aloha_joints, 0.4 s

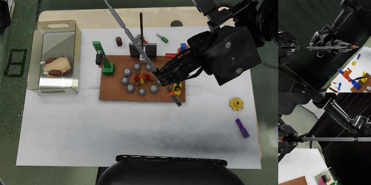R joints -71 -49 63 -107 -95 60 48, 329 -16 298, -44 84 -32, 74 14 -66, 12. L joints -89 43 -43 -72 -88 -89 45, 460 123 480, -6 -95 -29, 75 15 -64, 19. Camera 137 8 821, 29 6 -96, 1 -100 -6
[-1.561, 0.751, -0.758, -1.263, -1.541, -1.560, 0.789, 0.18, -1.233, -0.860, 1.099, -1.859, -1.657, 1.054, 0.839, 0.12]

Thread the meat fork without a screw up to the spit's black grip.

[-1.562, 0.786, -0.816, -1.272, -1.364, -1.502, 0.659, 0.00, -1.244, -0.852, 1.095, -1.848, -1.644, 1.054, 0.864, 0.00]
